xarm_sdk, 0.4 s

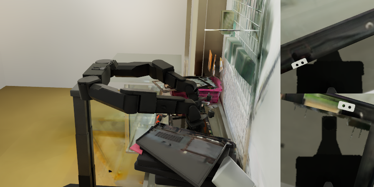R 706 -354 20, 31 9 -95, 27 -96 0, 0. L 723 -90 20, 30 -11 -95, -34 -94 0, 0. Base. Camera 546 -1786 759, -9 94 -34, 100 10 0
right.set_servo_cartesian([706.0, -353.9, 20.3, -179.8, -18.6, 15.8])
right.set_gripper_position(0)
left.set_servo_cartesian([723.2, -89.6, 20.4, -180.0, -18.9, -20.0])
left.set_gripper_position(0)
base.move(0.0, 0.0, 0.0)

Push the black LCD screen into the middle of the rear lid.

right.set_servo_cartesian([697.0, -355.5, 14.4, -179.8, -18.7, 15.7])
left.set_servo_cartesian([720.8, -90.8, 17.0, -180.0, -19.2, -19.6])
